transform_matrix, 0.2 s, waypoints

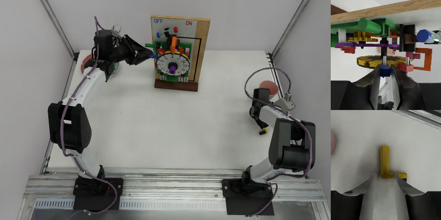R 292 -430 46, 23 -65 -72, -94 -34 1, 31. L 473 102 297, 64 -71 -28, -5 -40 91, 18. Camera -169 18 962, 49 2 -87, 1 -100 -1
right matrix: 0.254 -0.940 0.230 0.292 -0.676 -0.342 -0.652 -0.430 0.691 0.010 -0.722 0.046; gripper: 0.031
left matrix: 0.765 -0.046 0.642 0.473 0.574 -0.402 -0.713 0.102 0.291 0.915 -0.281 0.297; gripper: 0.018

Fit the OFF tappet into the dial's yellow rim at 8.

right matrix: 0.253 -0.940 0.229 0.292 -0.678 -0.341 -0.651 -0.430 0.690 0.009 -0.723 0.046; gripper: 0.032
left matrix: 0.765 -0.045 0.643 0.471 0.567 -0.426 -0.705 0.097 0.305 0.904 -0.301 0.297; gripper: 0.000
